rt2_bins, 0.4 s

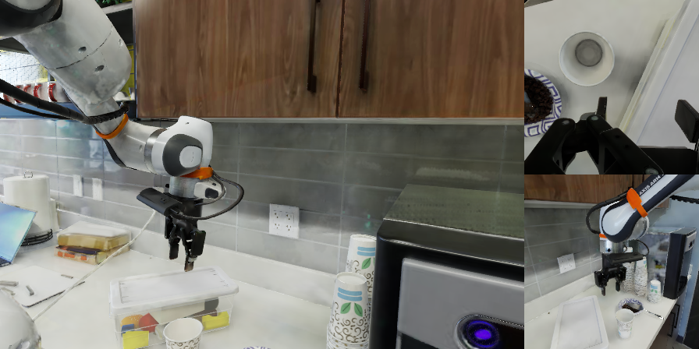R 454 146 251, -5 10 -99, 21 97 9, 68. Camera -65 -410 559, 84 53 -12, 54 -84 3

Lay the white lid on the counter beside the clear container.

0 145 135 99 145 115 98 109
